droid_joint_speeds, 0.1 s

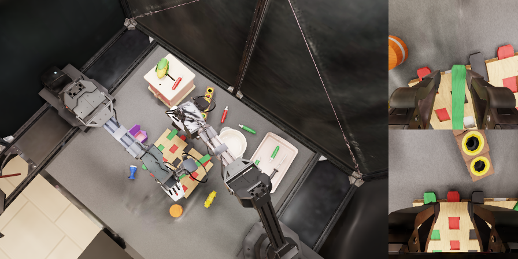R joints -18 43 -30 4 77 73, 149 51 60, -9 1 -100, -4 -100 0, 37. L joints -5 35 -11 1 65 -76, -44 -30 32, 0 -2 -100, 31 95 -2, 36. Camera -63 -174 1107, 22 18 -96, 61 -79 -1

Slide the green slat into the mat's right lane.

[0.00, 0.00, 0.00, 0.00, 0.00, 0.00, 0.42, 0.00, -0.02, 0.01, 0.00, -0.03, 0.00, 0.43]
